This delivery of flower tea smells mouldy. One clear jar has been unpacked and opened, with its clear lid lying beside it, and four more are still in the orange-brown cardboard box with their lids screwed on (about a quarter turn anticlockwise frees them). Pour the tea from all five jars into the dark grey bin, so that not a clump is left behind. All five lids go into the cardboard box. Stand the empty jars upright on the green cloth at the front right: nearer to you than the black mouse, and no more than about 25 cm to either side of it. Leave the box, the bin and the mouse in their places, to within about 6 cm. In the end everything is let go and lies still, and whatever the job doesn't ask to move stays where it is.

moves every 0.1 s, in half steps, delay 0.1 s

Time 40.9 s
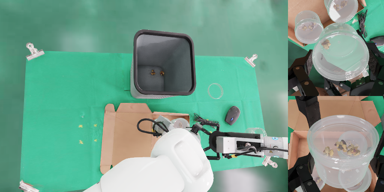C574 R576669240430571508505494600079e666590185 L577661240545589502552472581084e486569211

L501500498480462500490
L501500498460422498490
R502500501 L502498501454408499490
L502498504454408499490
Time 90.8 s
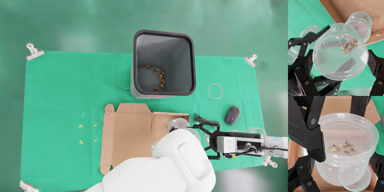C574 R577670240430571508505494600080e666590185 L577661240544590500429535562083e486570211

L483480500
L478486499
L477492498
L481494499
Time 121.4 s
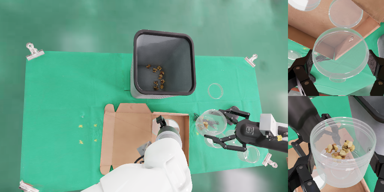C574 R580639255419552525538515591080e671585180 L565681250534593516446505584083e483576209

R470444545498516516490 L510552507504502505490
R470448545498516516490 L507550505
R464456543497514515490 L506544499502500501490
R461462548498514516490 L502540497
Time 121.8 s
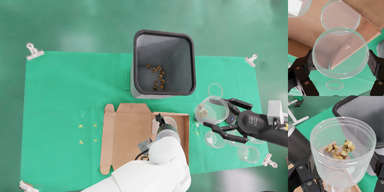C574 R575628265417544534547522586080e671586180 L566691253531593519446501584083e487582210

R455464546498514516490 L502536494
R452472547497514518490 L502536494
R448476549497514518490 L499536494
R447482546497512518490 L502536494
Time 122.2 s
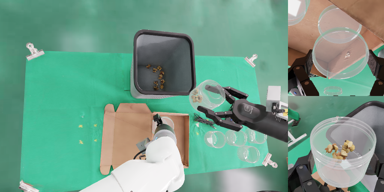C574 R567621275417535543553529580080e669589181 L566697254531593520445501584083e487586209

R446484545498510516490 L501536496
R445486546497512518490 L502536494
R443486545498512516490 L500536493
R444490544498510516490 L502522494
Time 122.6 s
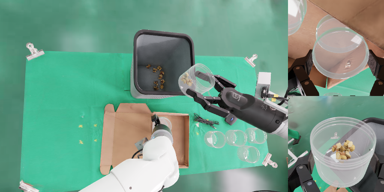C574 R557618286417526550556537574080e665594185 L566704254531593520445501584083e488590208

R443488545500510517490 L502510494e503516495
R443488545498510516490 L504502498e502512497
R443488545498510516490 L503502495500502500514
R440486546501510516490 L502500497500502500509
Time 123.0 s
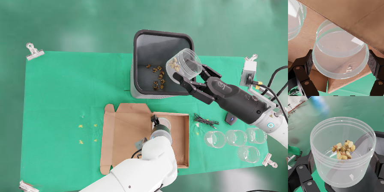C574 R547615296419517557557544569080e658600189 L566706253531593519446501584084e488593207

R442490547500510517490 L502500497500502500506
R463494525462508536490
R482498504425508560490
R499494502415510564490 L502478497
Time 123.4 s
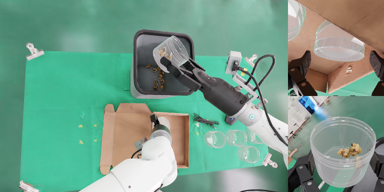C574 R538614303421510560549569553080e651604193 L566706253531593519446500584092e488593208

R503496502415510564490 L502456497
R503494502420510561490 L499432504
R503496502422508557490 L495424507
R502496501449504537490 L495442507
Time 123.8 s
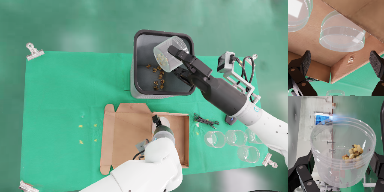C574 R538613303420511559509599495080e653600195 L566697252531593518446501584092e487588209

R500494503457506533490 L476452500500506503500
R500496500446506540490 L455452490498512506500
R500498497444506544490 L446448496498512506500
R502494501445506542490 L443450494499514504506e464472492
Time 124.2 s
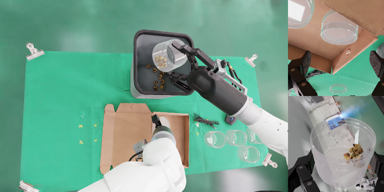C574 R538613303420510558480588457080e653598196 L561688250530594516452501588092e483581209

R500496500443506543490 L438456490498514506506e461474489
R500494500444506544490 L434462489498514506505
R502496501468504524490 L435460491498514506500
R500498500492500504490 L433458491498512506500
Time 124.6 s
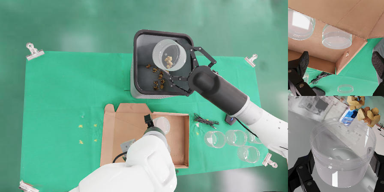C574 R539613304419509558456556430080e654596196 L549680247528595511463500593097e477575207

R499494502 L440462491498512506500
R500494500 L462474498499506504500
L470478498500506503500
L472478495500508503500
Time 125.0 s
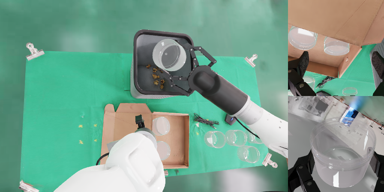C574 R539613304419510558455555429080e654595196 L539674245525597508470500595097e472570206

L468480497499506502500
L475482497499504502500
L480486498499502502500e493474495
L486488500500504503500e495474497
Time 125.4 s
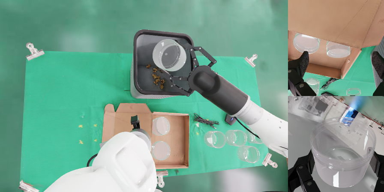C574 R539613304419510558456555429080e654595196 L534671244524597506475501597097e470568204

L485488504
L484490501500504503500
L483492496
L487492498
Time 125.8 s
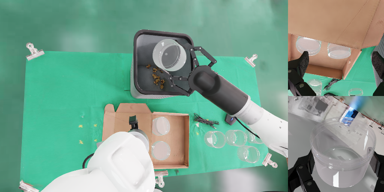C574 R539613304419510558456555429080e654595196 L532669244523597505477500597097e469565204

L491494499
L496498499e498486499
Le501488498
hold
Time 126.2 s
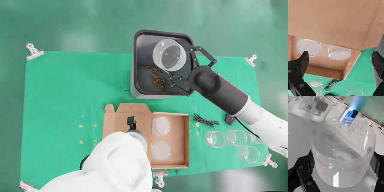C574 R539613304419510558456555429080e654595196 L530668243522597505477500597097e468564204

hold
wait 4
R500500500539496474490
R500500500577492444490
R497506500585492436490
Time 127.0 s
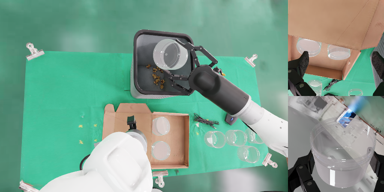C574 R539612304419509558466574441080e654596196 L530668243522597505477500597097e468563203

R497504498585490436490
R497504498587490434490
R498504499587490434490
R523506485555494458490
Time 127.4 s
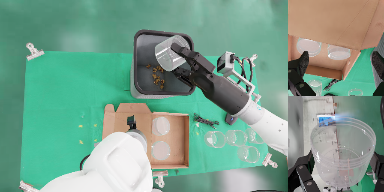C574 R539613304420511559513599500080e654599194 L530668243522597505477500597097e468563203

R548508471523498485490
R569516468513502492490
R551516480506502495490
R546512477507502493490
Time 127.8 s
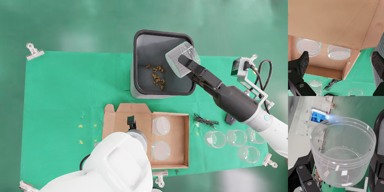C574 R547614299421510560527594521080e658602188 L530668243522597505477500597097e468563203

R555508471513502492490
R570516467511502491490
R551516477506502495490
R546512477506502495490
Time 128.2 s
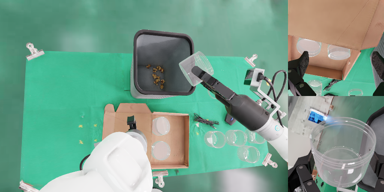C574 R558615293422509562533590528080e664603179 L530668243522597505477500597097e468563203

R552514468510502493490
R567520464513502489490
R547518475507502493490
R546520477505502493490
